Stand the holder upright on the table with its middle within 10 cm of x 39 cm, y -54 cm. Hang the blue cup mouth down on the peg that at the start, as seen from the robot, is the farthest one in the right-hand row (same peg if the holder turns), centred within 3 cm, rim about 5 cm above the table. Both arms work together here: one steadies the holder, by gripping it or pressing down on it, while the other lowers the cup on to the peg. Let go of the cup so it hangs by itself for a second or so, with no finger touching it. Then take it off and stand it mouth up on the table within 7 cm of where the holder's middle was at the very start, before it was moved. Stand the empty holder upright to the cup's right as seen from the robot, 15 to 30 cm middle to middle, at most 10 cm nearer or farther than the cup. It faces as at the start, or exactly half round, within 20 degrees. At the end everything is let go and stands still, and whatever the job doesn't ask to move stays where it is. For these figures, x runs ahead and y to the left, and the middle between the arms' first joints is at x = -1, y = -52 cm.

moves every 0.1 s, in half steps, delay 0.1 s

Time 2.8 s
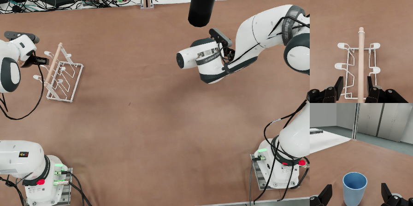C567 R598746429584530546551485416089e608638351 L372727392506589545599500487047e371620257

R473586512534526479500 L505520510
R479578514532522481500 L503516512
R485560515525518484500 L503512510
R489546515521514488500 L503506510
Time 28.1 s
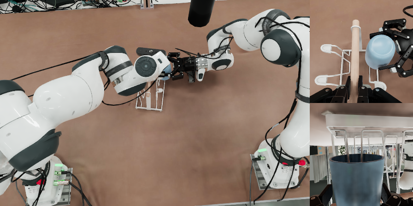C567 R501758405401504489511498401080e607653365 L492747389502590544599503489016e419631287

R500500500500500502460 L500478496
R500500500500500502460 L500478496
R500500500500500502460 L500478496
L500478496
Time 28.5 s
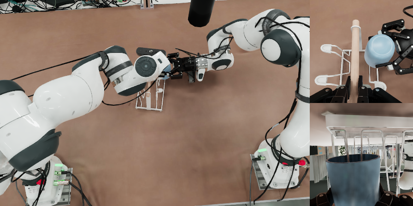C567 R501758405401504489511498401072e607652365 L492747389502590544599503489016e419631287

L500478496
L500478496
L500478496
R500496500 L500478496
R500494500 L500478496
R500478500 L500478496
R500462500 L500478496
R500434502 L500478496
R500410500 L500478496
R500392498 L500478496
R502386496 L500478496
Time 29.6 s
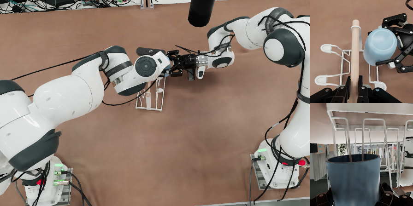C567 R501751406401503489511498401072e608649363 L492747389502590544599503489016e419631287

R504386494 L500478496
R504390494 L500478496
R506398497 L500478496
R508402499502502496490 L500478496
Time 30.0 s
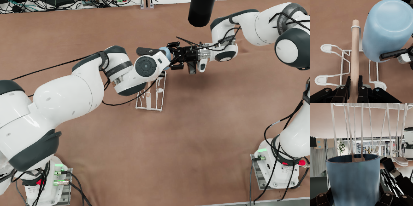C567 R501735406401502488512498401072e611640356 L492747389502590544599503489016e419631287

R514418503510502497490 L498474496
R517430507516502499490 L498468496
R519450512530502502490 L492454497
R517464513542500505490 L484440499
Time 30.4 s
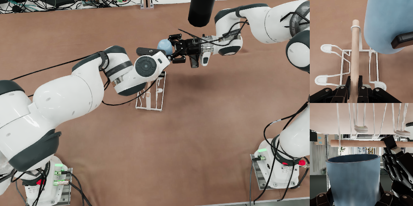C567 R502722407401502489511503401072e614633349 L492747389502590544599503490016e419631287

R507476509552500506490 L472426504
R498482506555498509490 L463412507
R488484499559498511490 L457408510501504490490
R478484496559498513490 L453410510499504486490
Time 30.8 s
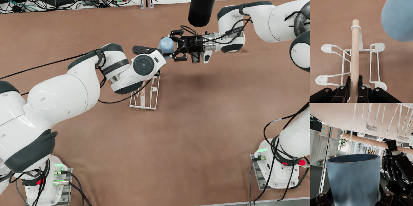C567 R503720408401502490510526404072e615632347 L484745391496589545599509490016e416629287

R472486494561498513490 L449420508497504486490
R464488493561498513490 L447430506497504484490
R460490495559498515490 L450440504497502484490
R458490499559498515490 L453446504497502482490e365462549
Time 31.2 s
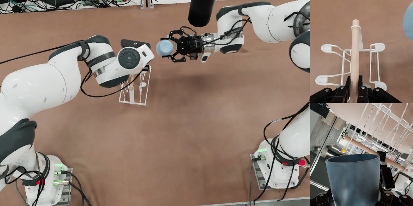C567 R502719406401501488510553416072e615632347 L472740394496589546599510489016e405623289

R455492504559500517490 L455452504497502482490
R455494508559500517490 L457460507496504482490
R453498510559500519490 L457470505494502481490e315494605
R451500510559500519490 L457476507490504481490
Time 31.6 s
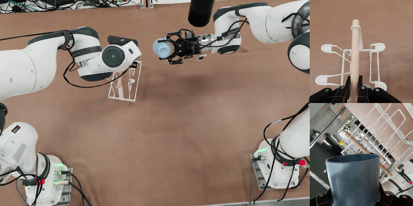C567 R499718403401500486509572432072e614632347 L461736396495587549599512488016e391619294

R451500512559500519490 L455472514492502479490
R451502512559502519490 L452466520496502482490
R451500512559502519490 L452466524499500484490
R451500510559502519490 L452466524501500484490
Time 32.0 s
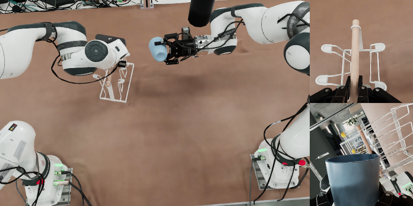C567 R496719401401498484505589455072e612633348 L450737397498590544599509486016e372619304

R453500510559500519490 L452470524501502486490
R453500510559500519490 L450472524503502486490
R453502510559500519490 L454478524503504488490
R453502510559500517490 L458480525503504488490
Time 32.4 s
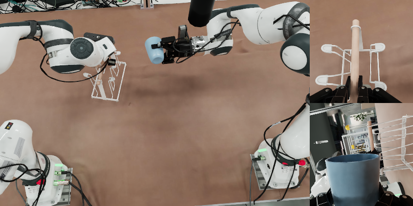C567 R491720400402496482499599486072e610635349 L437738399499590544599508487016e360621305

R453504508559500517490 L472486522503504488490
R453504508559500517490 L484490523503506486490
R453506508559500517490 L500492520503506486490
R453508508559500517490 L510494519505506486490
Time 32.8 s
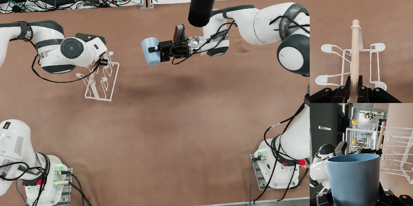C567 R488720398402495479492599514072e608636350 L428741400498590543599508487016e355622305

R455510508559500515490 L518494520505506488490
R455510508559500515490 L522494520505504488490
R455510508559500515490 L526494522505504490490
R453512508561500513490 L526494524507504491490
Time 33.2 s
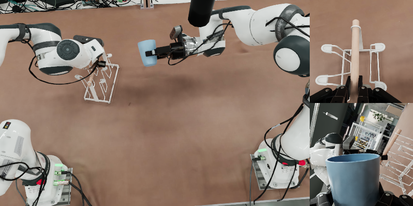C567 R484720396403495477486590540072e606637350 L427744400501591542599506486016e354622306

R453512508561500513490 L526492526509504493490
R453514508561500513490 L526492526508504495490
R453514506561500513490 L524488528508502495490
R453516506561500511490 L524486528510502495490
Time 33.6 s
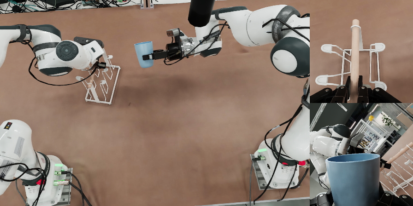C567 R480721395403495475480574564072e604638350 L427747399503591541599504485016e354622307

R453518506561500511490 L522484530510500497490
R453516506561500511490 L520482530510500497490e516498505
R453516504561500511490 L520480528508500497490e512500505
R453516504561500511490 L520478528508498495490
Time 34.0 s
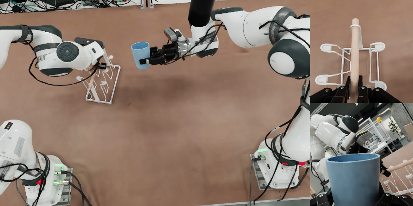C567 R477722393404497473476552582072e602639349 L427747399503591541599504484016e355622307

R455516506559500511490 L520478528508498495490
R457516507553500510490 L520478528508498495490
R461514511543500510490 L516482523506498497490
R461514511541500509490 L509488517
